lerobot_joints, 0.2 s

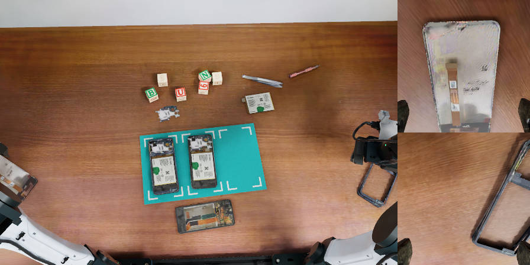R joints -35 96 67 -58 -1 -20, 248 -418 92, 2 -1 -100, -26 -97 0, 85. L joints 50 125 98 -63 0 -7, 269 570 57, 0 -1 -100, 84 -55 0, 88. Camera 37 46 907, 35 -3 -94, -3 -100 1
{"right_j1.pos": -35.4, "right_j2.pos": 96.4, "right_j3.pos": 66.5, "right_j4.pos": -58.1, "right_j5.pos": -1.0, "right_j6.pos": -19.7, "right_grip.pos": 92, "left_j1.pos": 49.8, "left_j2.pos": 125.0, "left_j3.pos": 98.4, "left_j4.pos": -62.8, "left_j5.pos": 0.5, "left_j6.pos": -6.6, "left_grip.pos": 95}

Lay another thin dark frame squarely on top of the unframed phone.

{"right_j1.pos": -40.4, "right_j2.pos": 101.4, "right_j3.pos": 71.9, "right_j4.pos": -59.2, "right_j5.pos": -0.9, "right_j6.pos": -15.6, "right_grip.pos": 93, "left_j1.pos": 49.8, "left_j2.pos": 125.0, "left_j3.pos": 98.4, "left_j4.pos": -62.8, "left_j5.pos": 0.5, "left_j6.pos": -6.6, "left_grip.pos": 96}
